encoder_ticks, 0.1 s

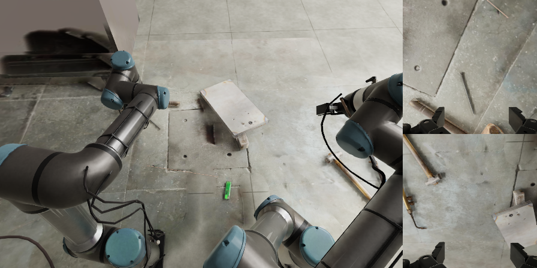R joints 44 -128 110 -94 -71 -42, 368 -368 438, 48 -2 -88, 1 100 -2, 88. L joints 78 -80 101 -119 -87 -39, 592 332 211, 15 3 -99, -47 88 -5, 88. Camera -110 43 1075, 53 2 -84, 0 -100 -2
2549,597,3301,974,1243,1573,88,2940,1132,3201,691,1058,1599,88

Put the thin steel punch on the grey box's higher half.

2549,597,3301,974,1243,1573,88,2961,1299,3156,629,1037,1508,88
